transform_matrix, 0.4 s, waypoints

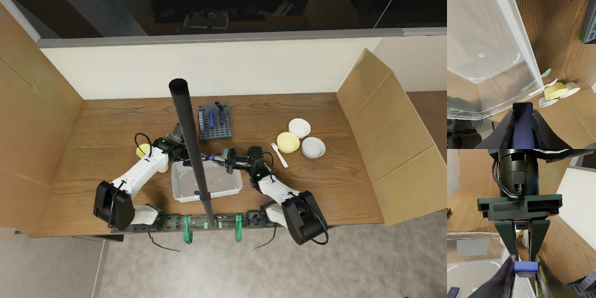R 225 -13 218, 26 96 -6, 93 -23 27, 18. L 249 29 169, 16 -57 -80, 93 -18 31, 18. Camera -166 -43 1007, 48 -2 -88, -4 -100 0
right matrix: -0.246 0.934 0.260 0.225 0.131 -0.234 0.963 -0.013 0.960 0.271 -0.065 0.218; gripper: 0.018
left matrix: 0.325 0.932 0.160 0.249 0.798 -0.180 -0.575 0.029 -0.507 0.315 -0.802 0.169; gripper: 0.018

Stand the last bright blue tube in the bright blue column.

right matrix: -0.243 0.935 0.259 0.225 0.131 -0.233 0.964 -0.013 0.961 0.268 -0.065 0.218; gripper: 0.008
left matrix: 0.324 0.932 0.161 0.248 0.800 -0.180 -0.572 0.028 -0.505 0.314 -0.804 0.169; gripper: 0.040
